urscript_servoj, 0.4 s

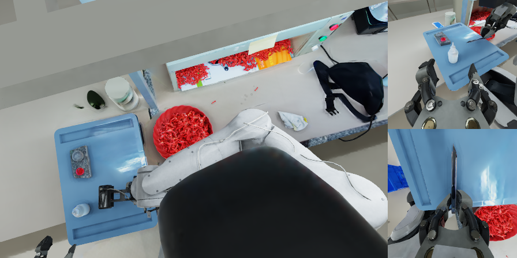R joints -26 -98 0 -91 -32 26 70, 219 234 167, 6 42 -90, 95 -30 -8, 10. L joints 65 9 17 -83 43 -11 88, 158 489 217, 75 -61 -26, -63 -78 0, 74. Camera 192 16 1040, 17 -7 -98, -39 -92 0
servoj([-0.4467, -1.7061, -0.0044, -1.5887, -0.5576, 0.4619, 1.2260]) # right
rq_move(234) # right
servoj([1.1296, 0.1620, 0.3018, -1.4569, 0.7501, -0.1965, 1.5294]) # left
rq_move(98) # left

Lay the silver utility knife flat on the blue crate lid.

servoj([-0.4233, -1.8037, -0.0990, -1.4629, -0.5659, 0.4175, 1.1763]) # right
rq_move(255) # right
rq_move(97) # left
